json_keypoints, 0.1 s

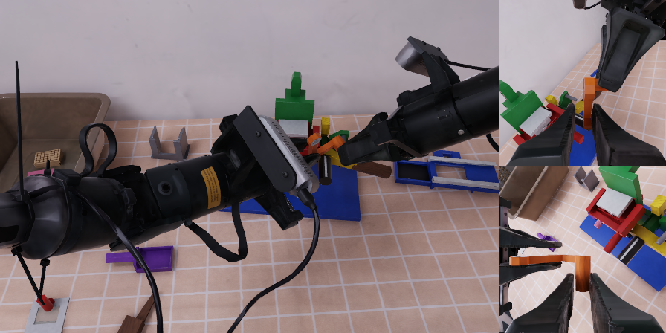R 365 -98 191, 22 71 -67, 56 -66 -51, 13. L 362 -39 190, 55 -79 -28, -83 -48 -28, 16. Camera 14 18 543, 68 2 -73, -1 -100 -3
{"right": {"points": [337.6, -183.0, 271.2, 355.3, -87.4, 198.9, 373.7, -109.2, 182.2]}, "left": {"points": [296.8, 55.4, 223.3, 347.3, -48.1, 184.9, 377.5, -30.7, 194.9]}}

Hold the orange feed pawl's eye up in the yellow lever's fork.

{"right": {"points": [337.5, -183.0, 271.1, 357.6, -90.2, 196.7, 371.4, -106.5, 184.2]}, "left": {"points": [295.1, 58.7, 223.4, 343.3, -46.1, 184.4, 377.9, -26.2, 195.8]}}
